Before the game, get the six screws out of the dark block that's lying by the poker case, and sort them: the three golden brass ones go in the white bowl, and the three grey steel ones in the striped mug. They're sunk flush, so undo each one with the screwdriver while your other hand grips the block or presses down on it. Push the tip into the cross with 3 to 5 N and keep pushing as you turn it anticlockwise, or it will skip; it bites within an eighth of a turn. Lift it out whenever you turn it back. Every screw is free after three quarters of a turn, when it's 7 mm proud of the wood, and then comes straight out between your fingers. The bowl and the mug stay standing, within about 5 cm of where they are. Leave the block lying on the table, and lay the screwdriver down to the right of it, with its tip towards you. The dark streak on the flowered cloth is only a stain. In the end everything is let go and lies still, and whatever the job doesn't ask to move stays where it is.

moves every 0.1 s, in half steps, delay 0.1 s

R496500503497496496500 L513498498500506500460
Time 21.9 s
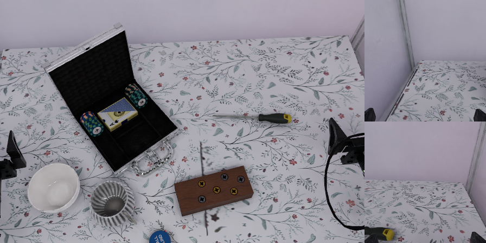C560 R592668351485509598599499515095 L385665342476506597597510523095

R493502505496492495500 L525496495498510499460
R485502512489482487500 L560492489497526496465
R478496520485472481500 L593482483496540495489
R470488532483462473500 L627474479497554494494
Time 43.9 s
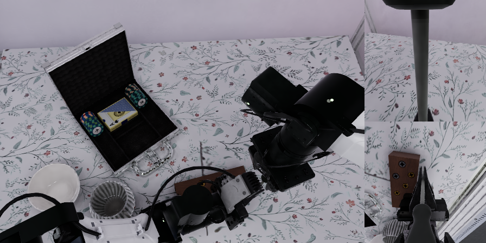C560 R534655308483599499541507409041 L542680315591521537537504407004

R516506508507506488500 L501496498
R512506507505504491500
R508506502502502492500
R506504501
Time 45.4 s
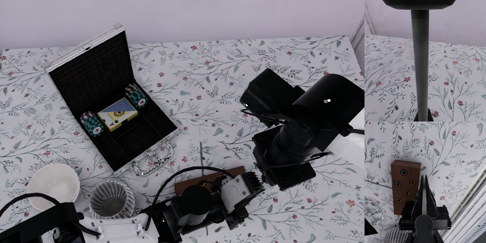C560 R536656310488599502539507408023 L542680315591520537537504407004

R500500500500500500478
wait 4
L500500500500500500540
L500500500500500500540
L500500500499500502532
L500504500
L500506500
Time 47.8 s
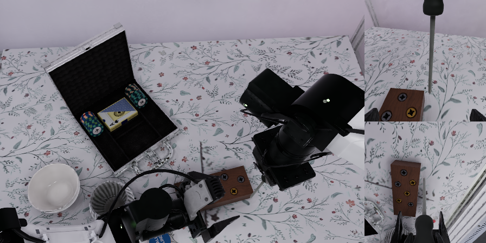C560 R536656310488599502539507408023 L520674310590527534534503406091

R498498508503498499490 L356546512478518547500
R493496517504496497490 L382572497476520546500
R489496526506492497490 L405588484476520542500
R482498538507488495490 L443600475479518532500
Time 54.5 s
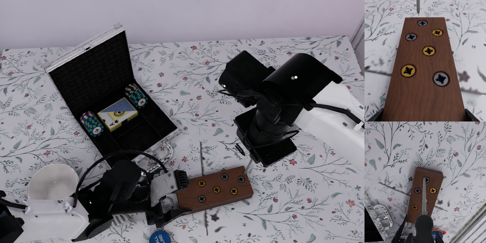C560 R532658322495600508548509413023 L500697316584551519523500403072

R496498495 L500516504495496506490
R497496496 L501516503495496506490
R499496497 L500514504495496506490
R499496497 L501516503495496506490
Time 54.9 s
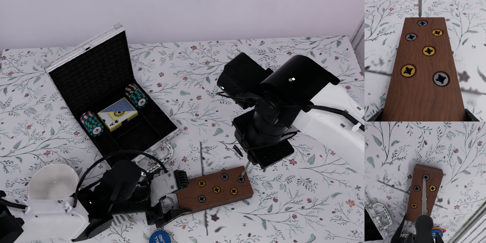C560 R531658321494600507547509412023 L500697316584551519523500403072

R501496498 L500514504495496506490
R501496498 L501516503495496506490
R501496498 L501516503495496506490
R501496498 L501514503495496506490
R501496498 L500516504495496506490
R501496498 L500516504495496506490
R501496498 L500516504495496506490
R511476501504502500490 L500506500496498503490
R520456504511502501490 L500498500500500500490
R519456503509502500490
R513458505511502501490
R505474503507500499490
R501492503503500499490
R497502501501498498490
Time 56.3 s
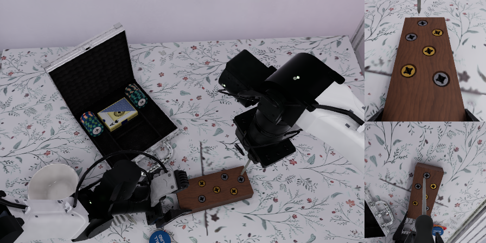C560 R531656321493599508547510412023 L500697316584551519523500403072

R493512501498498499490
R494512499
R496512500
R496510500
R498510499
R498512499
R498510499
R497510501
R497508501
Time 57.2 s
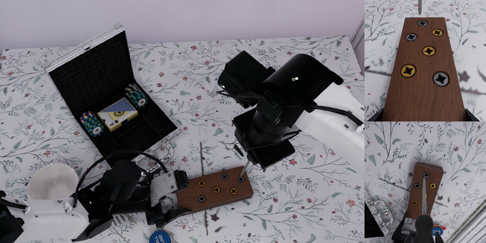C560 R530657321493599507547510412023 L500697316584551519523500403072

R497508501
R497508501
R497508501
R497508501
R497508501
R497506501
hold
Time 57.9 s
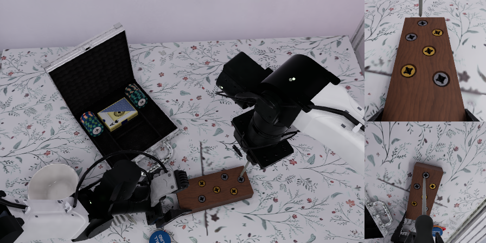C560 R530658321493600507547509412023 L500697316584551519523500403072

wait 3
R499508502498500499490
R499518502496500495490
R498528504494500495490
R498532504493500492490
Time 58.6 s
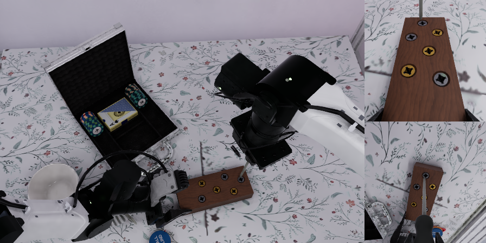C560 R530659321494600506547508412023 L500697316584551519523500403072

R499528502495474493490
R501528498495450493490
R504526497497404492490
R507526495499366493490
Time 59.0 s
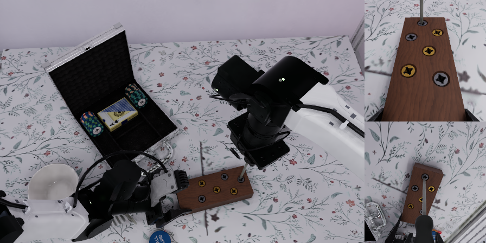C560 R530661321495600504557506418023 L500697316584551519523500403072

R509526496502338492490
R512526495504324493490
R512526499505318491490
R512526502505314491490
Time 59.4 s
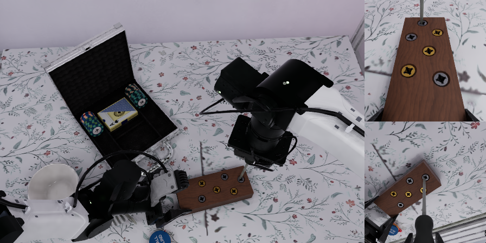C560 R531660320494600504596507472023 L500697316584551519523500403072

R513524505503312490490
R514524507504308488490
R513522509504304488490
R512522511504300488490
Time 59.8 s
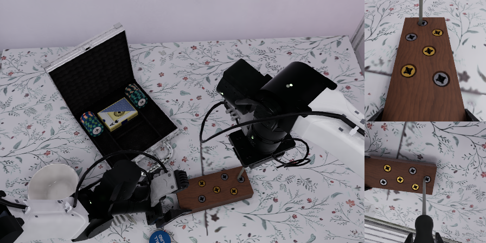C560 R531661321494600503587504549023 L500697316584551519523500403072

R511522513504296488490
R509520514504292488490
R507520513505288487490
R506518514505284487490
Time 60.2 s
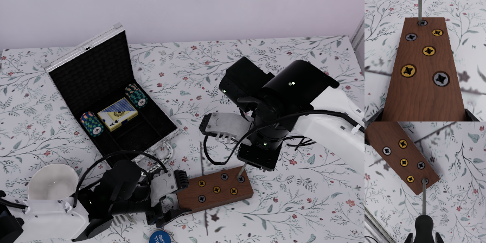C560 R532660322495600502527499596023 L500697316584551519523500403072

R503518515503282486490
R501518514504278484490
R502518513502324488490
R504518509499370488490
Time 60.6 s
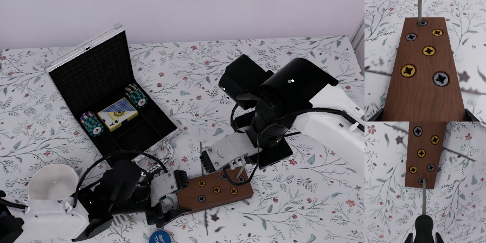C560 R531660323497600503450496586023 L500697316584551519523500403072

R507496504504416493490
R512474499507454499490
R516456495511476506490
R518438491515486510490
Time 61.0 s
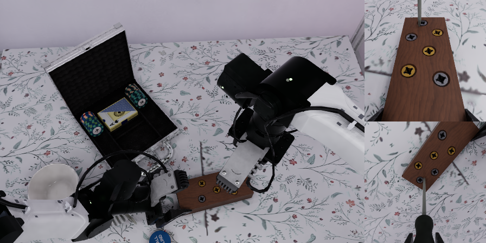C560 R530660324497600504419495558023 L500697316584551519523500403072

R518438491511522513490
R517446493507554513490
R516462495498600512490
R514474499491636513490
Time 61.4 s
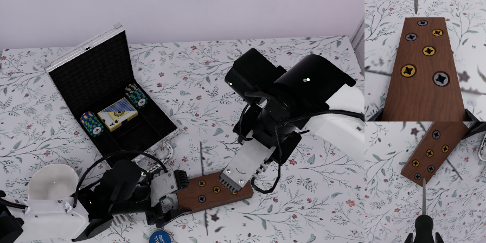C560 R531655323493599508424490565023 L500697316584551519523500403072

R514472499490660515490
R512468502491672518490
R514470503492678516490
R514474503492682516490
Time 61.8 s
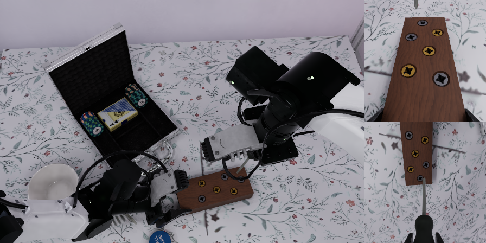C560 R532653322493600507484492598023 L500697316584551519523500403072

R513476505492684516490
R513480505492684516490
R511482506492684516490
R511484506493686517490
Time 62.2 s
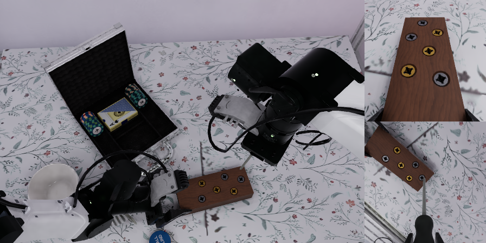C560 R533651322492599507563499578023 L500697316584551519523500403072

R502494505492684516490
R495506504490684515490
R489514503488684514490
R486520501487684516490
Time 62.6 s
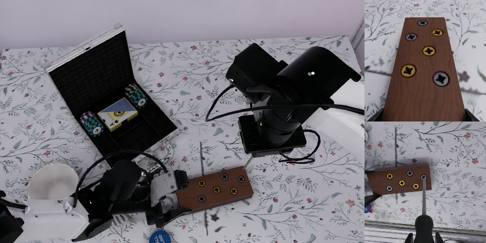C560 R533652321493599507600507505023 L500697316584551519523500403072

R484520501488684514490
R482522500488684514490
R487520500490636511490
R491516500494588508490
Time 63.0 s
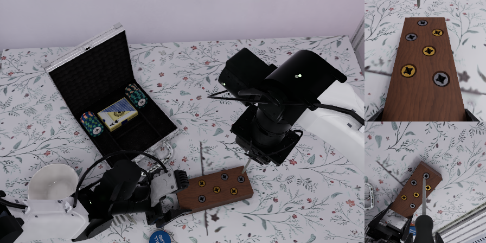C560 R531655321493600507571510430023 L500697316584551519523500403072

R496506503498548504490
R499500502499526502490
R499498502499514502490
R499498502500508500490
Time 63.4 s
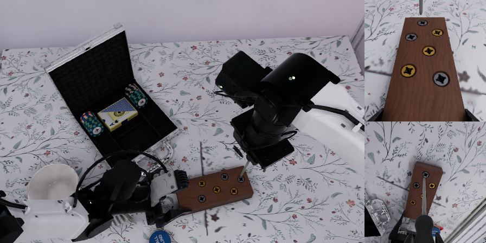C560 R530657321493600507550509414023 L500697316584551519523500403072

hold
hold
R500496500
R500494500
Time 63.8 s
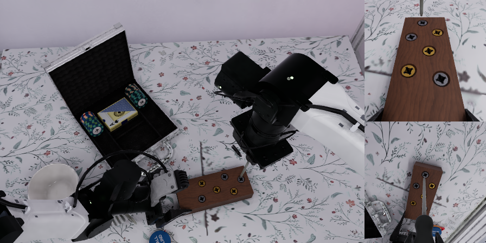C560 R530657321494600506548508413023 L500697316584551519523500403072

R502494501
R502494501
R502494501
R498502504498500499490
R495510504497500496490
R495518504496500495490
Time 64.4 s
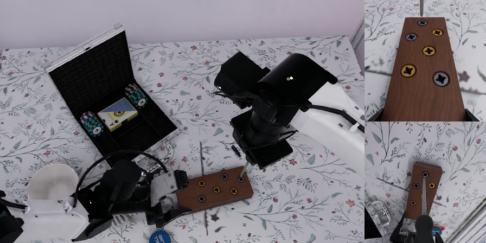C560 R530657321494600506548508413023 L500697316584551519523500403072

R498524504494502495490
R499520502496476495490
R501518498497452494490
R505516496498404495490
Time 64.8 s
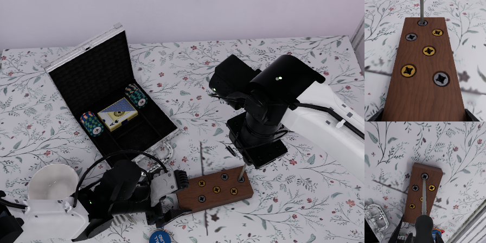C560 R529660321496600504551505414023 L500697316584551519523500403072

R508514493500366496490
R514514491503338495490
R516514491505324496490
R516514495505318494490
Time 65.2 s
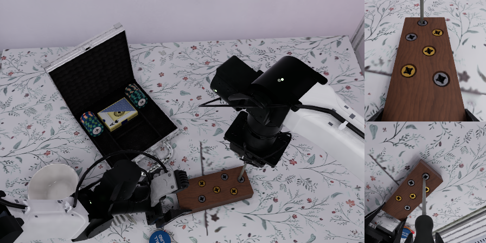C560 R530660321495600503588506453023 L500697316584551519523500403072

R516514499505314494490
R519514503506310492490
R520512506506306492490
R519512508506302489490
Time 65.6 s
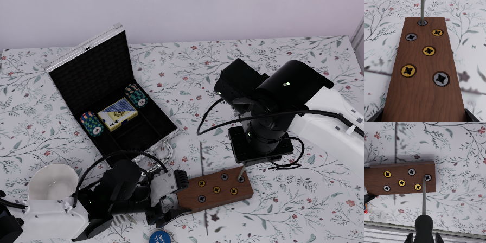C560 R531660320494600502595505530023 L500697316584551519523500403072

R519510510506298489490
R518508514506294489490
R517508516506290489490
R514506516506286489490
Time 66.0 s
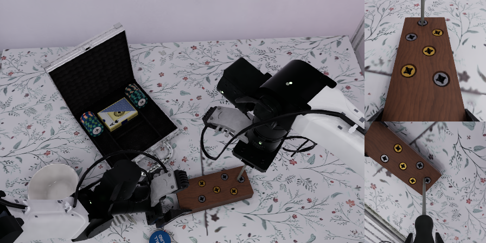C560 R531660321495600501546502589023 L500697316584551519523500403072

R511506517506282489490
R506504519506278489490
R503504520507274488490
R505504516506318489490
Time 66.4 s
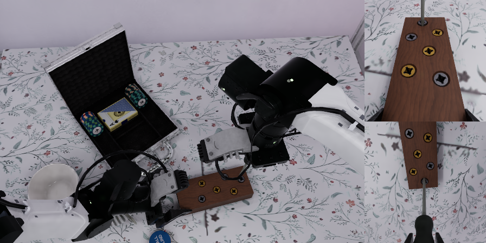C560 R531660323497600501470498595023 L500697316584551519523500403072

R505504512502364492490
R511484506506410497490
R515462501510450503490
R518444496514472507490
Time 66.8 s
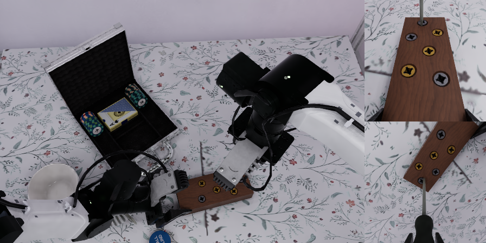C560 R530660324498600502421497562023 L500697316584551519523500403072

R520426492519484512490
R519430494516516513490
R516442495509546514490
R515464497498588512490
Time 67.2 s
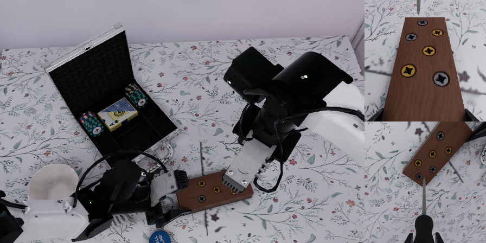C560 R531654323494600507419491558023 L500697316584551519523500403072

R513474500493620512490
R511472501493642514490
R511472501492654516490
R511476501492660516490
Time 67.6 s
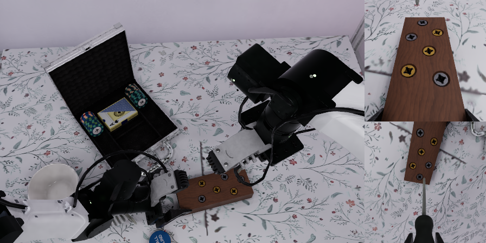C560 R532652322493599507458491590023 L500697316584551519523500403072

R512480502491662513490
R512480504491664513490
R509480505493664514490
R508486502493664514490
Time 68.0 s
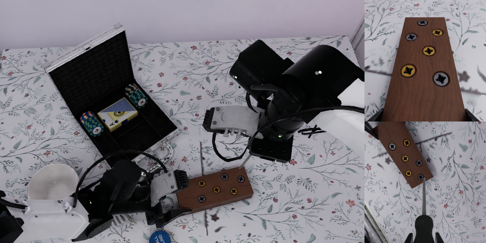C560 R533649322492599507531495595023 L500697316584551519523500403072

R508488502493664514490
R505488503494664515490
R504488505494664515490
R500500504492664516490
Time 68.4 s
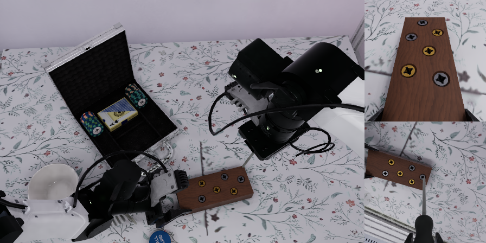C560 R534649322492599508588503547023 L500697316584551519523500403072

R494510503490664515490
R487520502488662514490
R484526501486662513490
R481530501486662513490
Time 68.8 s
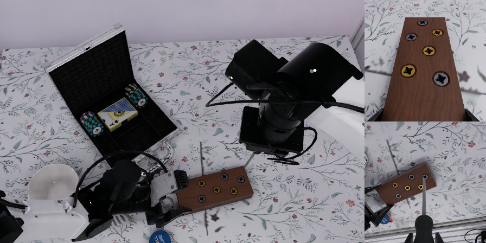C560 R533650321492599508596509474023 L500697316584551519523500403072

R479534500485662512490
R485526499488620510490
R489518499493576505490
R496510500496540503490
